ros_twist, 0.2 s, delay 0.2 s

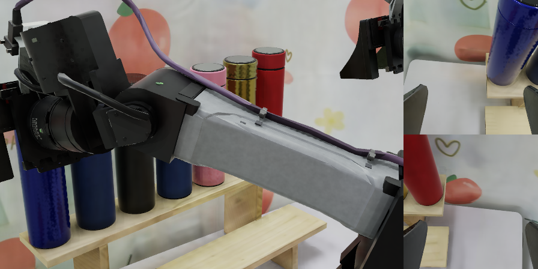R 308 -285 377, 96 9 -25, 9 -100 1, 86. L 291 346 371, 96 8 -26, 8 -100 1, 84. Camera -326 531 631, 76 -54 -36, -58 -81 0

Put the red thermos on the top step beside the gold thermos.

finished: true
